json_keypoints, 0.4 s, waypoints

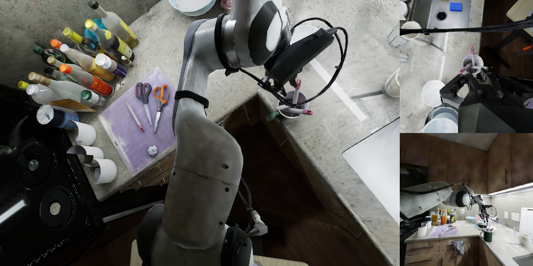R 677 -275 186, -33 -30 -90, -66 75 -1, 32. Camera 450 -201 852, 14 26 -96, 3 -97 -26
{"arm": {"points": [715.7, -239.3, 293.4, 693.8, -294.1, 185.8, 659.4, -255.4, 185.5]}}

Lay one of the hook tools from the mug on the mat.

{"arm": {"points": [720.8, -230.5, 295.3, 699.9, -283.6, 186.6, 665.3, -245.3, 186.8]}}
